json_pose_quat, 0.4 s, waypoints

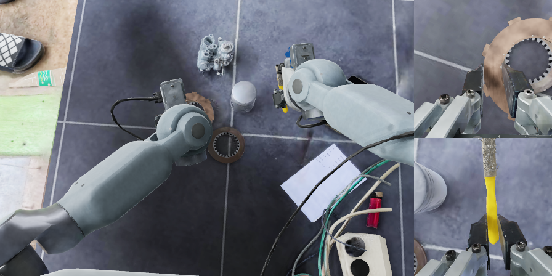R 552 -162 67, 26 6 -96, 19 -98 -1, 11. L 499 97 70, 41 16 -90, 31 -95 -3, 18. Camera 105 -7 1187, 30 2 -96, 6 -100 0
{"right": {"position": [0.552, -0.162, 0.067], "rotation": [0.019, -0.986, -0.096, -0.133], "gripper": 0.011}, "left": {"position": [0.499, 0.097, 0.070], "rotation": [0.049, -0.963, -0.149, -0.218], "gripper": 0.018}}

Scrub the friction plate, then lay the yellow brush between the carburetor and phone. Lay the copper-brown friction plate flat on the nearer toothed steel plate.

{"right": {"position": [0.590, -0.173, 0.061], "rotation": [0.010, -0.988, -0.083, -0.126], "gripper": 0.005}, "left": {"position": [0.509, 0.093, 0.063], "rotation": [0.046, -0.962, -0.170, -0.208], "gripper": 0.000}}
